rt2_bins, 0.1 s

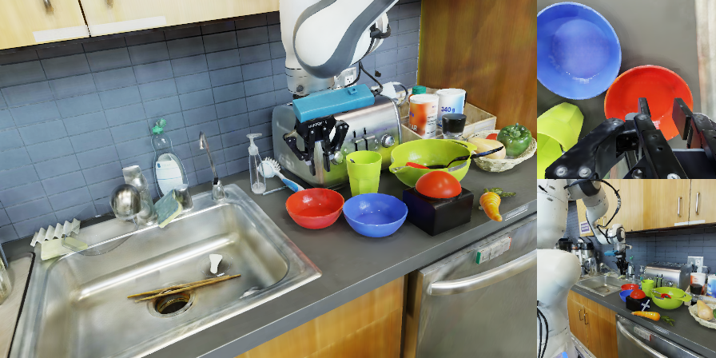R 566 210 161, 3 -6 -100, 23 97 -5, 28. Camera -25 587 481, 83 -36 -43, -45 -89 -12

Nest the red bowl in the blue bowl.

0 131 135 123 122 125 140 173
